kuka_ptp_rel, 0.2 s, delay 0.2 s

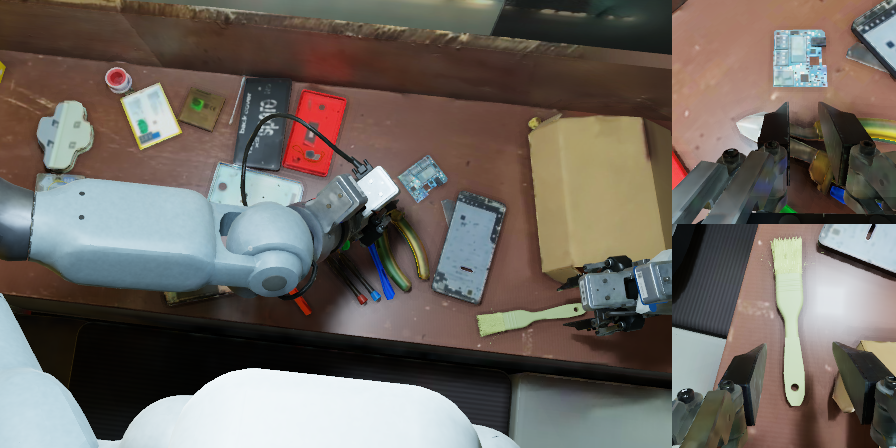R joints -125 -19 41 106 23 13 -36, 248 -293 58, -11 46 -88, 97 24 1, 45. L joints 6 -51 76 -113 -81 21 -39, 374 -47 51, 42 -45 -79, -73 -68 0, 19. Camera 96 -2 1265, 19 2 -98, 10 -100 0

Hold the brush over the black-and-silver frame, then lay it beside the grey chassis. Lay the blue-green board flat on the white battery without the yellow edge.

R: PTP_REL {A1 0.07, A2 0.06, A3 -0.02, A4 0.09, A5 -0.10, A6 -0.17, A7 0.05}
R: GRIP(43.6)
L: GRIP(19.4)
